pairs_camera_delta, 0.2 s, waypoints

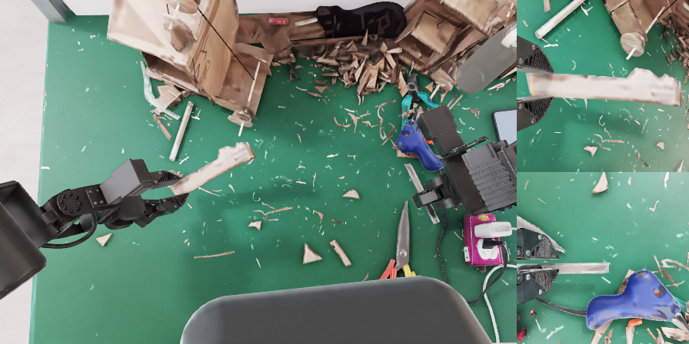R 324 48 826, -1 20 98, 92 -37 8, 12. L -153 33 808, 56 -13 82, 45 88 -17, 30. Camera 870, 0 -20 -98

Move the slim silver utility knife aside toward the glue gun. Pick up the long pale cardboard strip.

R: position x=+8 y=+0 z=+5 rotation rx=+0.0 ry=+0.3 rz=+1.4 grip=-12 | L: position x=+15 y=+0 z=-1 rotation rx=+0.3 ry=+2.7 rz=+3.5 grip=-30
